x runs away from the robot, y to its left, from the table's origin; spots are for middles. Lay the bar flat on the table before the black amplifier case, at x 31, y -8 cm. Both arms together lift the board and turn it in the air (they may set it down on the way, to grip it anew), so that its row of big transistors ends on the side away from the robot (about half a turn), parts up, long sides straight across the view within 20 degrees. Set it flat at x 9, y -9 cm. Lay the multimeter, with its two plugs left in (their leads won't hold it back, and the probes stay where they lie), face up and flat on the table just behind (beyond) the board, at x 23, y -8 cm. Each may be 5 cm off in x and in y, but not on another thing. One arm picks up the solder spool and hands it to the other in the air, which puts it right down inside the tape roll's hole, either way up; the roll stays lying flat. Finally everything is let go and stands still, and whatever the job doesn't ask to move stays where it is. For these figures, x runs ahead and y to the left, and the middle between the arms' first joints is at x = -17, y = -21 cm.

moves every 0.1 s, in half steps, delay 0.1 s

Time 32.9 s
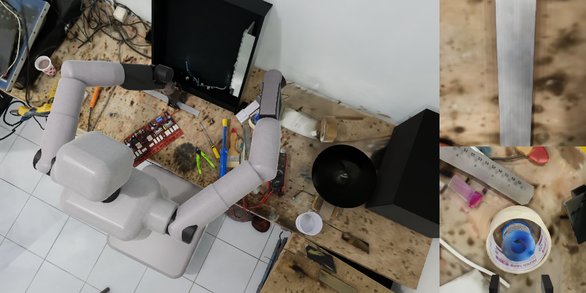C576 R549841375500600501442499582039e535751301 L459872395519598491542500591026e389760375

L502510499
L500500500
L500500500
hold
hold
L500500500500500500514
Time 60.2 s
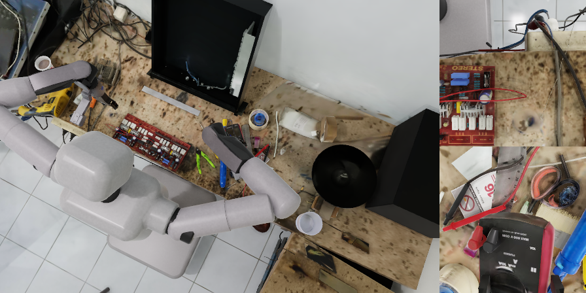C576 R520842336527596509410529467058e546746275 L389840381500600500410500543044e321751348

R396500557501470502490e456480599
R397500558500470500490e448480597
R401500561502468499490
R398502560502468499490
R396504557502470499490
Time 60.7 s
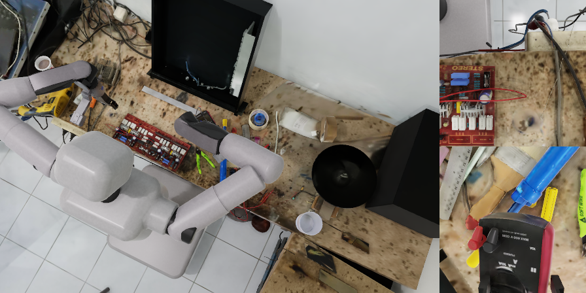C576 R495842351523596517422529445058e535744298 L389840381500600500410500543044e321751348

R396504557502470499490e428494577
R396506557502468499490e424494570
R400506559505468497490
R399508557505470497490
R396518552502472499490
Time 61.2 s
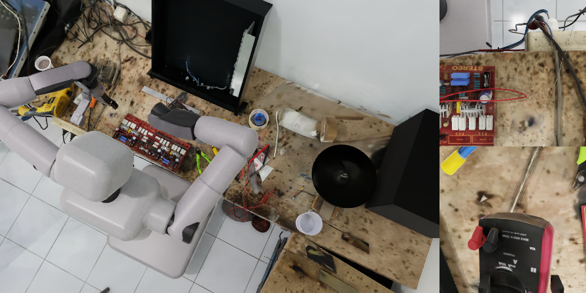C576 R469843366519595526440532426058e517745316 L389840381500600500410500543044e321751348

R397522554502472499490e412520549
R406538546501474497490e411514543
R419548544504476495490
R451558527503486498490
R475562509e456518514
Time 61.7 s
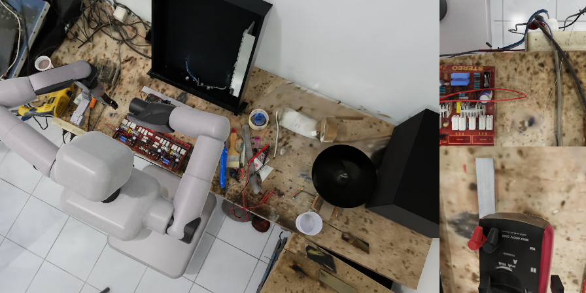C576 R447851379515594532459535416058e499752326 L389840381500600500410500543044e321751348

R494550502e469508508
R500534500
R501524502
R500518500
R500510500
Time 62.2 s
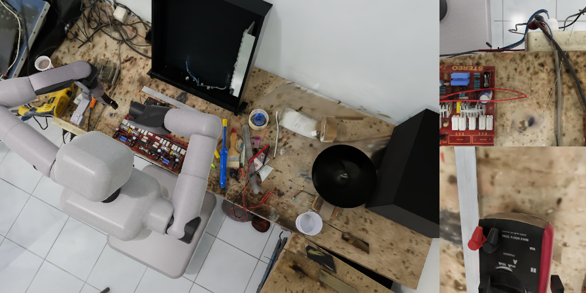C576 R445861379514594532460535415058e493756328 L389840381500600500410500543044e321751348

R501504502
hold
hold
R498504501
R498508501
R500506500
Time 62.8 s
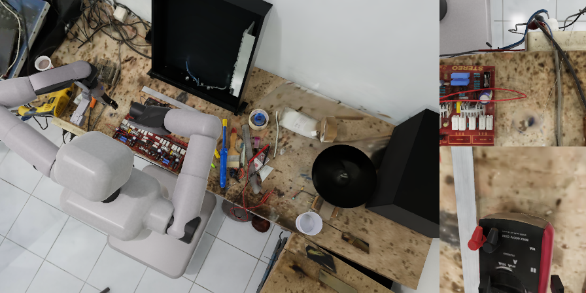C576 R445862379514594532460535415058e493756328 L389840381500600500410500543044e321751348

R501506502
R501508502
R501506502
R500506500
R501508502
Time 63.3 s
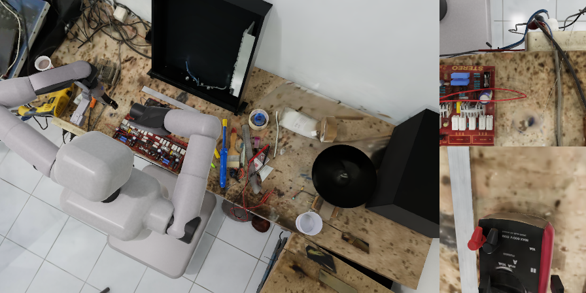C576 R445864379514594532460535415058e492757328 L389840381500600500410500543044e321751348

R501506502
R502508499
R502508499
R500500500
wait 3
R500500500500500500514
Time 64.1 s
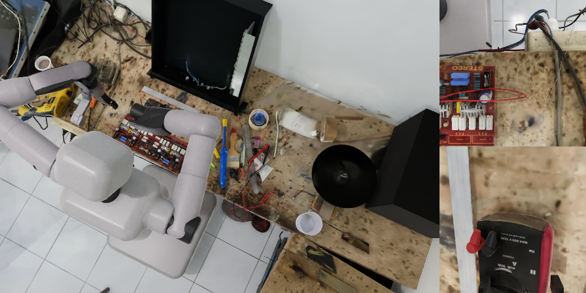C576 R445864380514594532460535415058e492758328 L389840381500600500410500543044e321751348

R500500500500500500513
R500502500500500500511
hold
hold
hold
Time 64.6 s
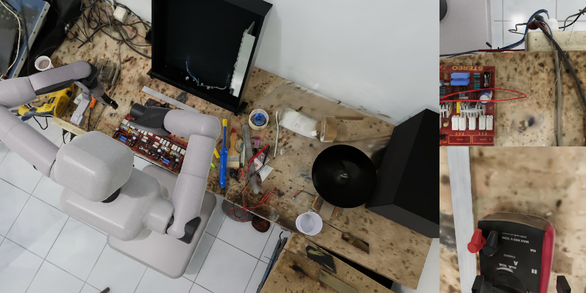C576 R445864380514594532460535415069e492757328 L389840381500600500410500543044e321751348

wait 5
R500486500
R500474500
R505442497
R510418496
R534414486502506499500
R557422471500512500500
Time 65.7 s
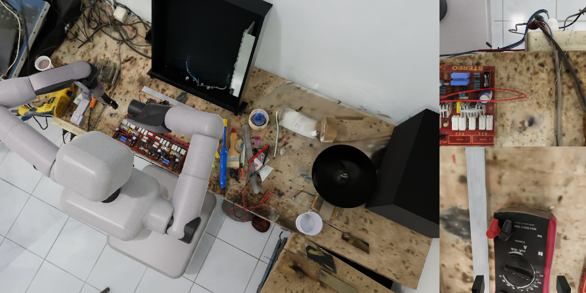C576 R446853378515594532460535416069e496750327 L389840381500600500410500543044e321751348

R584440456500516500500e559420462
R596452450502518499500e561414454
R611462448502518496500
R609470445502518499500
R597476448500518500500
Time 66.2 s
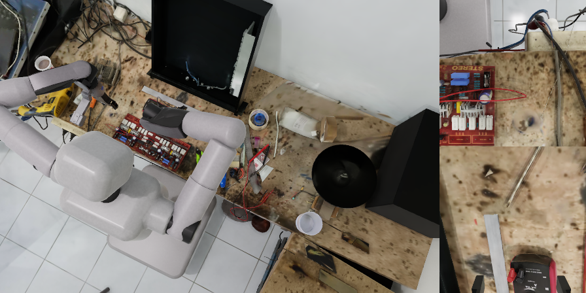C576 R468841366519594529447535423069e511735317 L389840381500600500410500543044e321751348

R583480452500516500500e543450444
R558486468500510500500e519454459
R539488480499506498500
R518492491
R506498494
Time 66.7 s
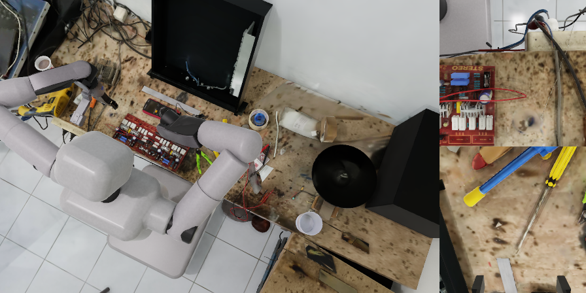C576 R483837358522594527440535428069e520727307 L389840381500600500410500543044e321751348

hold
hold
hold
hold
hold
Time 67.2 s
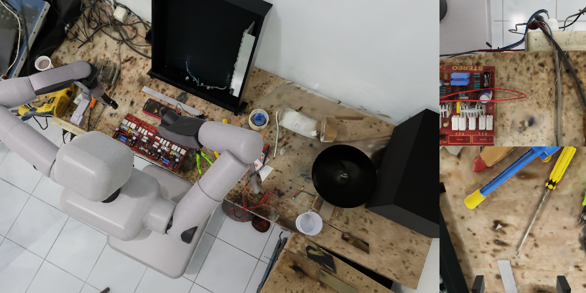C576 R484837358522594527440535428069e520726306 L389840381500600500410500543044e321751348

hold
hold
hold
hold
hold
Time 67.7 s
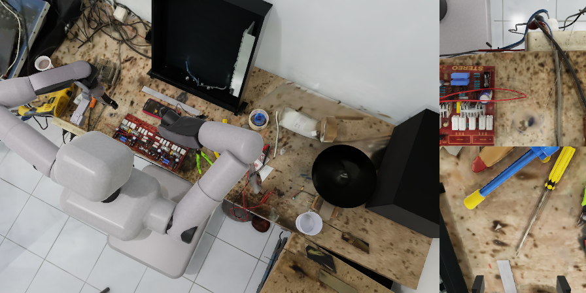C576 R484837357522594527440535428069e521726306 L389840381500600500410500543044e321751348

hold
hold
hold
hold
hold
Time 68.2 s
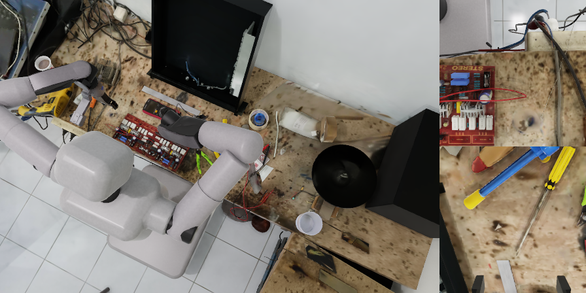C576 R484837357522594527440535428069e521726306 L389840381500600500410500543044e321751348

done
